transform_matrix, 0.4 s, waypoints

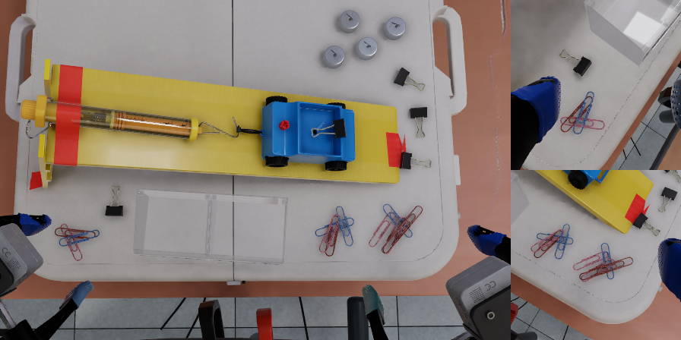R 195 -175 142, 69 37 -62, 49 -87 3, 99. L 200 168 110, 42 -55 -72, -82 -57 -4, 69. Camera 204 -35 638, 16 3 -99, 1 -100 -2
right matrix: 0.527 0.493 0.692 0.195 0.322 -0.870 0.374 -0.175 0.786 0.025 -0.617 0.142; gripper: 0.099
left matrix: 0.393 -0.817 0.421 0.200 -0.604 -0.575 -0.551 0.168 0.693 -0.038 -0.720 0.110; gripper: 0.069

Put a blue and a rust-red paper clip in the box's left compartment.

left matrix: 0.282 -0.939 0.196 0.222 -0.804 -0.343 -0.486 0.187 0.523 -0.020 -0.852 0.062; gripper: 0.046
